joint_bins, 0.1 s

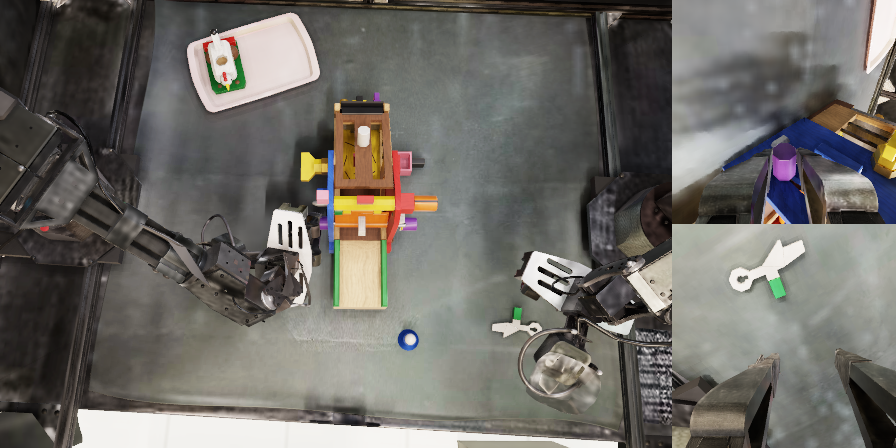R joints 37 -17 45 -10 60 -25, -117 -255 109, 8 13 -99, 41 90 15, 36. L joints -25 21 22 51 67 126, -21 73 54, 68 -22 -70, 72 3 70, 19. Camera -225 26 863, 25 2 -97, 5 -100 0

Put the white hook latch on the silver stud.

121 130 131 138 123 105 148 128 128 128 128 128 128 0
